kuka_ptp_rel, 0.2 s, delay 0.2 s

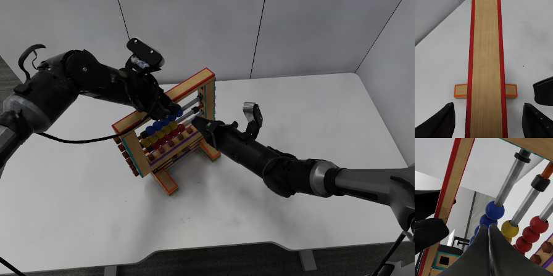R joints 41 99 -44 -7 -44 71, 349 14 225, 70 71 -11, 20 -34 -92, 0. L joints -17 95 -85 -25 51 42, 381 83 268, 39 -52 -76, -79 -61 1, 55. Camera -3 8 704, 54 -2 -84, -5 -100 -1

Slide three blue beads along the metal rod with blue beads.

R: PTP_REL {A1 0.01, A2 1.25, A3 -2.64, A4 -7.24, A5 1.34, A6 -10.18}
L: PTP_REL {A1 -0.93, A2 -5.27, A3 2.53, A4 2.66, A5 2.47, A6 0.81}
L: GRIP(55.5)
